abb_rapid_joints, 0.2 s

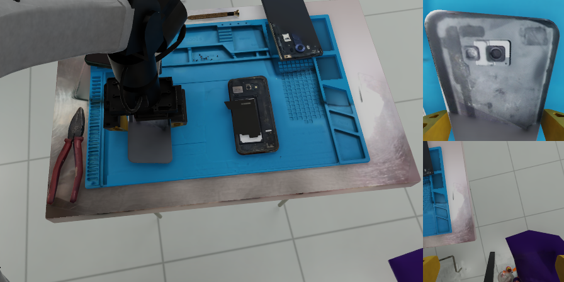R joints -13 77 98 -84 -6 -11, 277 -354 320, 47 1 -88, 1 -100 -1, 94. L joints -24 115 74 -52 0 -31, 314 172 16, -4 2 -100, 13 -99 -3, 71. Camera 42 61 570, 40 1 -92, 3 -100 1
T_ROB_R: MoveAbsJ [-13.0,77.0,97.8,-83.6,-6.2,-11.4], vmax, fine, tool0;
T_ROB_R: g_MoveTo 94.0;
T_ROB_L: MoveAbsJ [-23.7,114.8,73.6,-51.7,0.3,-31.2], vmax, fine, tool0;
T_ROB_L: g_MoveTo 70.8;

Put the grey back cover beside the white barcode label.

T_ROB_L: MoveAbsJ [-23.9,115.0,75.1,-51.2,0.6,-30.8], vmax, fine, tool0;
T_ROB_L: g_MoveTo 69.2;
